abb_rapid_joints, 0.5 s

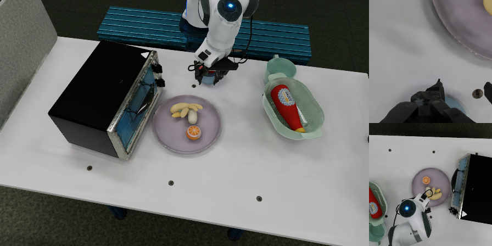R joints -3 9 14 -151 -11 147 10, 357 65 81, -16 -13 -98, 23 -97 9, 48. Camera 1101 99 918, -54 -9 -84, -16 99 -1
MoveAbsJ [-2.5,9.1,14.4,-150.6,-11.2,146.8,9.5], vmax, fine, tool0;
g_MoveTo 47.9;

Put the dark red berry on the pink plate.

MoveAbsJ [0.3,-3.0,15.1,-168.2,8.7,148.0,29.2], vmax, fine, tool0;
g_MoveTo 47.6;
